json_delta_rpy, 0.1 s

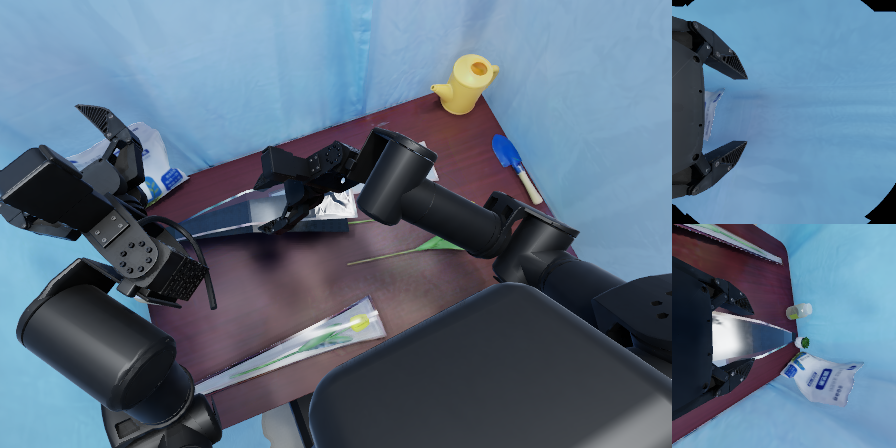R 436 104 149, 15 74 -65, 98 -19 0, 83. L 487 293 470, 89 45 -5, 45 -89 0, 108. Camera 155 40 836, 26 -10 -96, -36 -93 0

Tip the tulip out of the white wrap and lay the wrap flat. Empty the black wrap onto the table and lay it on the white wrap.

{"right": {"position": {"x": 5.2, "y": -10.9, "z": 0.7}, "rotation": {"roll": 0.1, "pitch": 0.1, "yaw": 1.2}, "grip": 0.66}}
